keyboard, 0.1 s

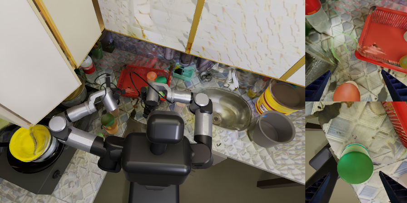R 9 1157 524, -7 99 7, 68 0 73, 97. L -252 1061 640, -10 73 68, 99 0 15, 102. Camera 1269, 1 88 47, 100 -1 0

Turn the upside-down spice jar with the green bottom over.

R> f5 z7
